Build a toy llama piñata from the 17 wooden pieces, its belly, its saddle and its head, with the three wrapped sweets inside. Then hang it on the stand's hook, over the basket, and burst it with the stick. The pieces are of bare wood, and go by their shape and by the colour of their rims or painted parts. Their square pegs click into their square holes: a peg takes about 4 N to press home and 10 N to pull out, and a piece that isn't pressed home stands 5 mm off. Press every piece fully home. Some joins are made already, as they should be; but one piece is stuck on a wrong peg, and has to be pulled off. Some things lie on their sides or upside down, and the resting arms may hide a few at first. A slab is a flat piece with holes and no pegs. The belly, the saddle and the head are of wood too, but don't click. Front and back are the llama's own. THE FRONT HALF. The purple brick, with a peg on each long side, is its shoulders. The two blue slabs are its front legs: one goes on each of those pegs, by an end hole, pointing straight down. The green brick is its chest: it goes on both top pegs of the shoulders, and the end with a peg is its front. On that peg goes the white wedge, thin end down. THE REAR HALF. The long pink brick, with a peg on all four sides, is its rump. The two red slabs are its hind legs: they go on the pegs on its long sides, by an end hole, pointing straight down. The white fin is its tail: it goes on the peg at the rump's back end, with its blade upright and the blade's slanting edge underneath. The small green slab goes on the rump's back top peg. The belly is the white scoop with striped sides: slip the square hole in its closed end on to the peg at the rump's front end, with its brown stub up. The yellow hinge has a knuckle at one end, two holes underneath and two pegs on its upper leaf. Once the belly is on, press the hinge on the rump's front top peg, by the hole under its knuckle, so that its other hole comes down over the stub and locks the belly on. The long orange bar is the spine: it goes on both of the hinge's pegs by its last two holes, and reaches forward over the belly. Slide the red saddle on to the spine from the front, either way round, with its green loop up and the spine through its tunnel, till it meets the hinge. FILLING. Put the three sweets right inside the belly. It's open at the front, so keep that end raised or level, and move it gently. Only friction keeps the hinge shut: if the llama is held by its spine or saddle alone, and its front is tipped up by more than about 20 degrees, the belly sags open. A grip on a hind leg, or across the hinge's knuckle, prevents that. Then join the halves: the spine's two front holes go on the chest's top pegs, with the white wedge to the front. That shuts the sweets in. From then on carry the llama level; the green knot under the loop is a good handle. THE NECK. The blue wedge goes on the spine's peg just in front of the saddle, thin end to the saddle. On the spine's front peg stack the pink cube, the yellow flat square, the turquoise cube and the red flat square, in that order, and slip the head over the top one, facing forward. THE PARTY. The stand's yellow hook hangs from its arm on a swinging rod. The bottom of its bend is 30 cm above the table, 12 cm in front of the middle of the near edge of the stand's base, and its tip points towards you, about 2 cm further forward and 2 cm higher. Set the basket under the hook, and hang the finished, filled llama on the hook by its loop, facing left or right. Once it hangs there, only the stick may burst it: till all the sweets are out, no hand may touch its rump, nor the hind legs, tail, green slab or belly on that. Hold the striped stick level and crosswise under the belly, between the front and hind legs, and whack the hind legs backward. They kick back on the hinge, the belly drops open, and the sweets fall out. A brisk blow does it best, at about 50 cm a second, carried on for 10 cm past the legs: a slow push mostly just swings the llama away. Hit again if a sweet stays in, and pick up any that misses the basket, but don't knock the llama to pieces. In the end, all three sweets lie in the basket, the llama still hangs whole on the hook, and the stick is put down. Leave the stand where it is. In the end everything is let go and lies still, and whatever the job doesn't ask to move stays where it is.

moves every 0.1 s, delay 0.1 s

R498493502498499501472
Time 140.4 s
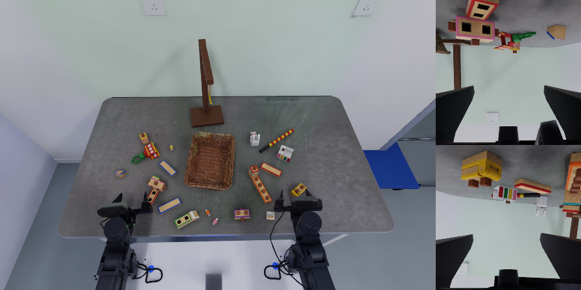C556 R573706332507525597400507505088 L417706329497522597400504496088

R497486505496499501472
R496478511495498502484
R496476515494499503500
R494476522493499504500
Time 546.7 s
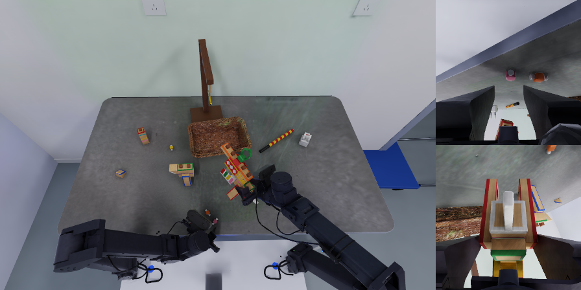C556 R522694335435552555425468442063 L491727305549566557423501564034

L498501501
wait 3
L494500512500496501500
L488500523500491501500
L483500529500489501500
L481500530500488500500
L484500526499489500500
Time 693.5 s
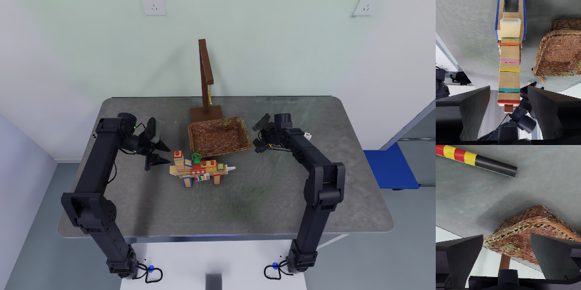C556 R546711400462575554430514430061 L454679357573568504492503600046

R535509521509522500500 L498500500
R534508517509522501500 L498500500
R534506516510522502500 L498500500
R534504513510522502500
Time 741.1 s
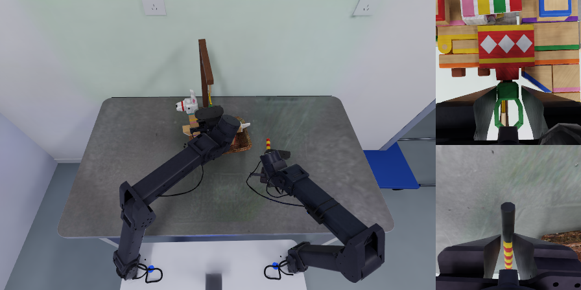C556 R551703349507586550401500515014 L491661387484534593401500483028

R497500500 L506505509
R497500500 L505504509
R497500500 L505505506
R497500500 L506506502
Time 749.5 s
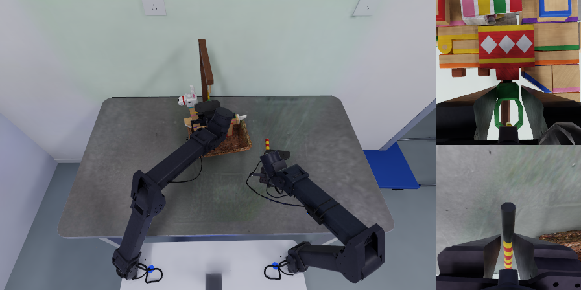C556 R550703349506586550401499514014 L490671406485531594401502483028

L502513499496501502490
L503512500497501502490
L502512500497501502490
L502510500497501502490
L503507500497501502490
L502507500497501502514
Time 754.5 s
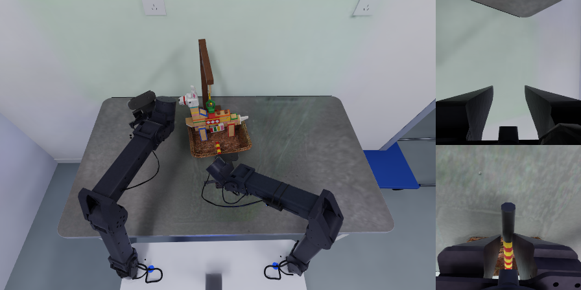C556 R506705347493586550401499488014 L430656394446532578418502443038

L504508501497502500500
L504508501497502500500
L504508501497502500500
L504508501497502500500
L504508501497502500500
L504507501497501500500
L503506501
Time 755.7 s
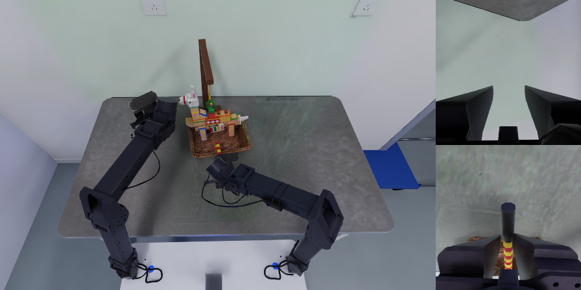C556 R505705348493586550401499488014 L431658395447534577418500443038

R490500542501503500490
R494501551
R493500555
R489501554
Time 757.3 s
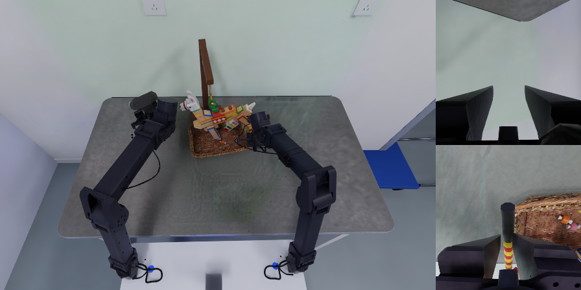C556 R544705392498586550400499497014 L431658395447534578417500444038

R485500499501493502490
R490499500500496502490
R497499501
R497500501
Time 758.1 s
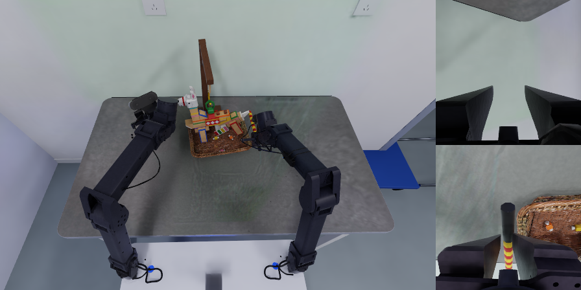C556 R544705393495586550400499493014 L431658395447534578417500444038

R497501500
R498501500
hold
hold
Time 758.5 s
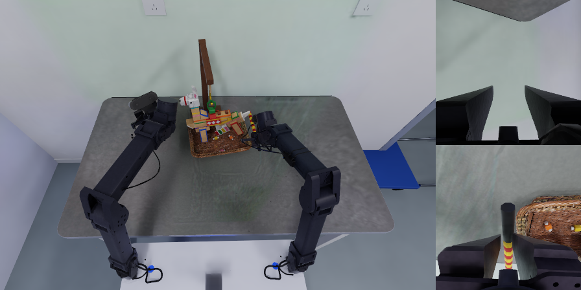C556 R544705393495586550400498492014 L431658395447534578417500444038

hold
hold
hold
hold
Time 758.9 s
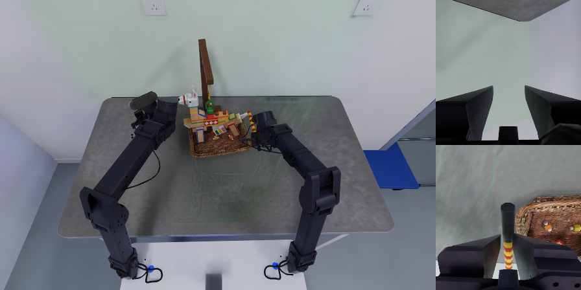C556 R544705393494586550400498492014 L431658395447534578417500444038

hold
hold
hold
hold
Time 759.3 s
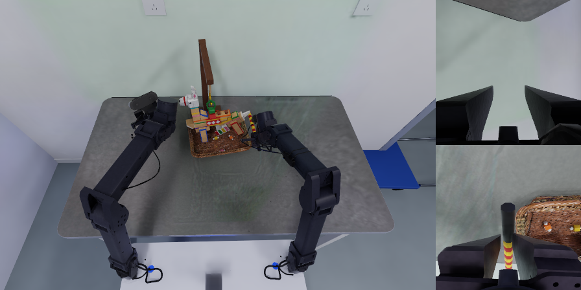C556 R544705393494586550400498492014 L431658395447534578417500444038

hold
hold
hold
hold
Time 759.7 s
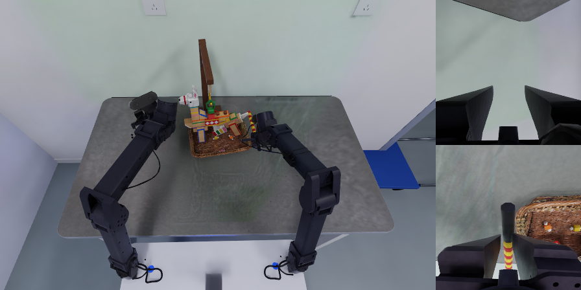C556 R544705393494586550400498492014 L431658395447534578417500444038

hold
hold
hold
hold
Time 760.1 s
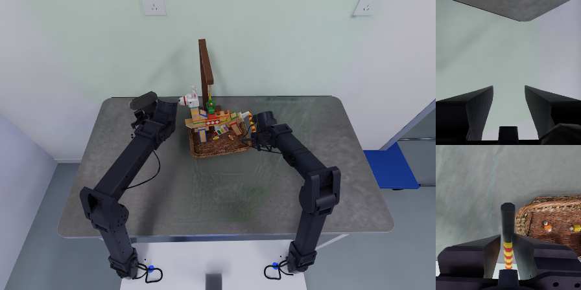C556 R544705393494586550400498492014 L431658395447534578417500444038

hold
R509506506501503500490
R519513512500506500490
R528518515500509500490
R530518515500510500490
R526514514501509500490
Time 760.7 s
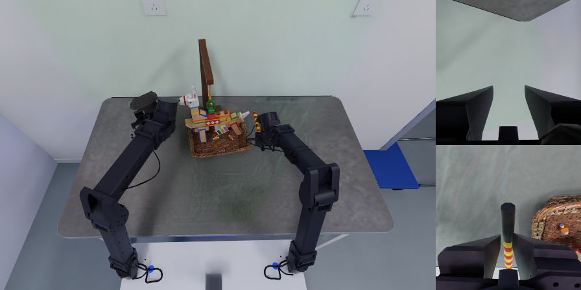C556 R551711397498587550400498499014 L431658395447534578417500444038

R527515513501509500490
R527515513502509500490
R526514512502509500490
R518509508501506499490
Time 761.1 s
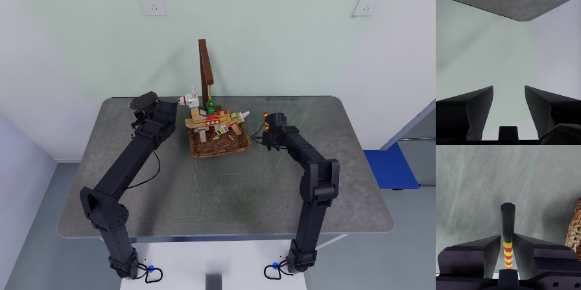C556 R561717401503586550401497510014 L431658395447534578417500444038

R511511504500504500490
R507512503500503500490
R506513503
R506512502500503500490
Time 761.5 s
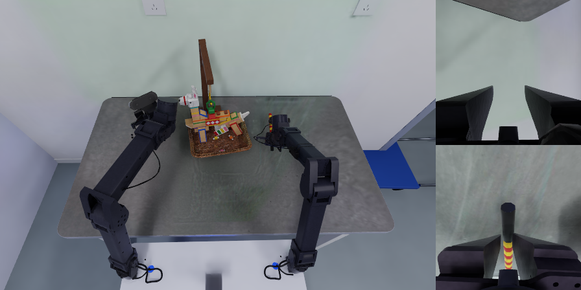C556 R566722403505586550401498514014 L431658395447534578417500444038

R505509502
R504507502
R504507501
R504507501501502500490
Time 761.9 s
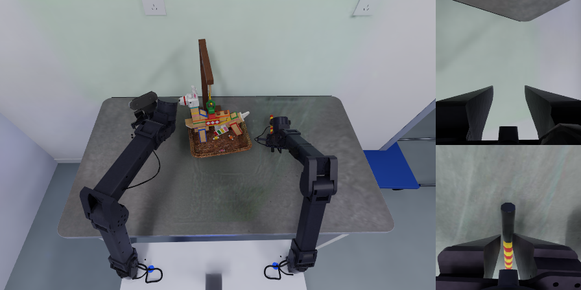C556 R567726404506586550401498516014 L431658395447534578417500444038

R504507501
R503505501
R502502501
hold
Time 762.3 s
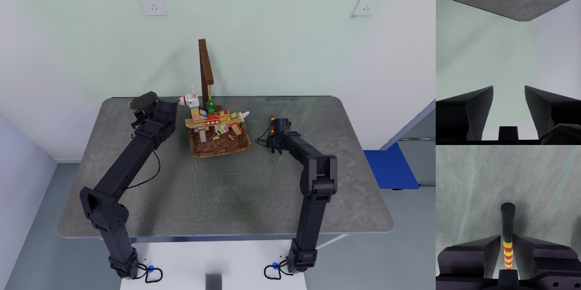C556 R568728404507586551402498517014 L431658395447534578417500444038

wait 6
R501503500
R501506500500501499490
R502508501
R501507500
R500506499
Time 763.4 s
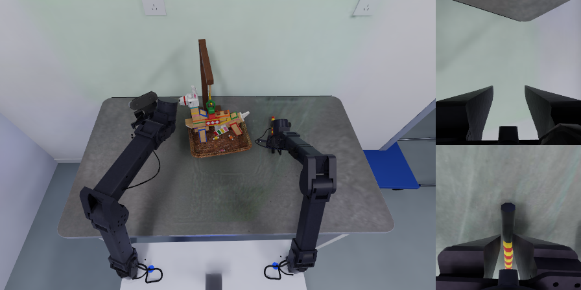C556 R569730404508586551402498518014 L431658395447534578417500444038

R500506499
R501505499
R501503499
R501502499
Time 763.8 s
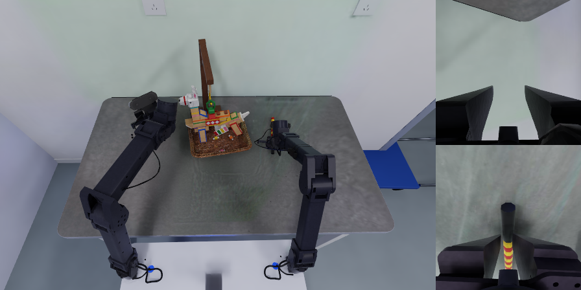C556 R569731404508586551402498518014 L431658395447534578417500444038

R501502499
R500502499
R500502499
R500502499
R500502499
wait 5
R500501499500500499516
R500501499500500499516
R500501499500500500512
R500497501
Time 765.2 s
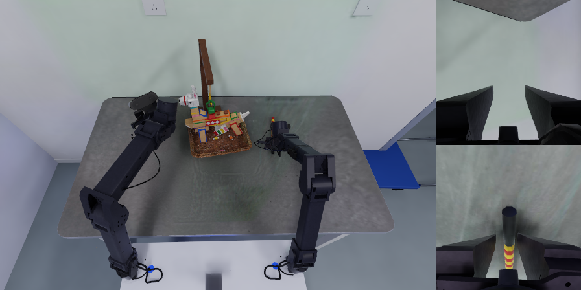C556 R569732404509586551402499519028 L431658395447534578417500444038

R499496501
R499496501
R499496501
R498485496
R497473491
R498455492
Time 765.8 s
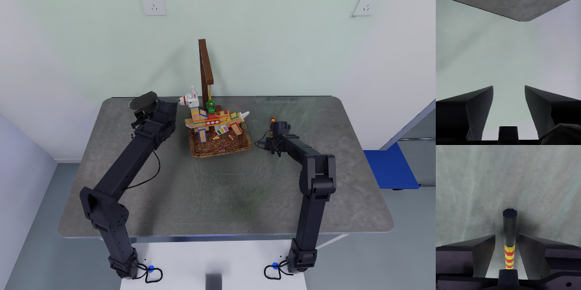C556 R569731403509586551402499519028 L431658395447534578417500444038

R498445495
R498462497
R499484496
R499499496
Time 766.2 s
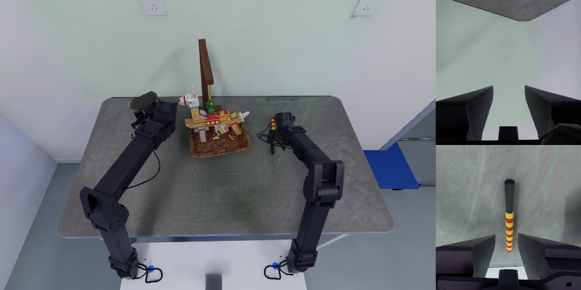C556 R569715402509585552402498519028 L431658395447534578417500444038

R499499498
R499497499
R499497499
R499497499
R499497500
R499497499
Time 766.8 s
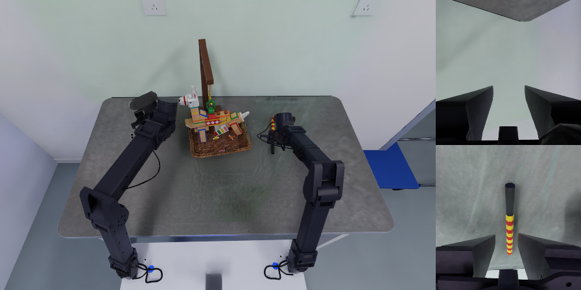C556 R569716401509585551402499519028 L431658395447534578417500444038

R499497500
R499497500
R499497500
R499497500
R499497500
R499497500
R499497500
R499497501
R500498501
R500498501
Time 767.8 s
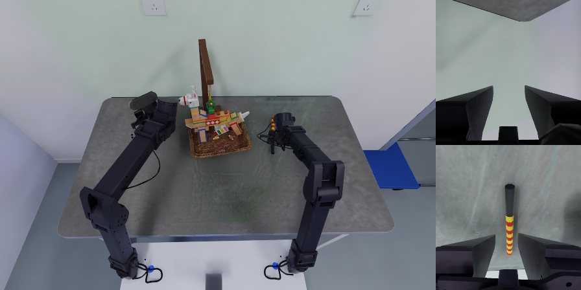C556 R569716401509586551402499519028 L431658395447534578417500444038

hold
hold
hold
hold
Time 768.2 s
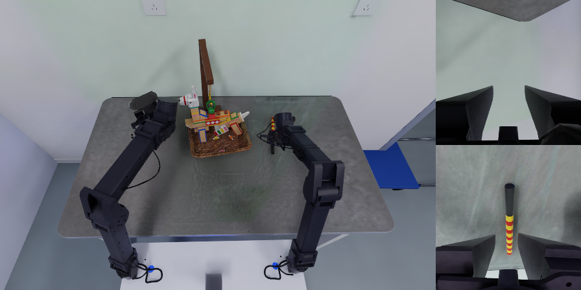C556 R569715401509586551402499519028 L431658395447534578417500444038

done
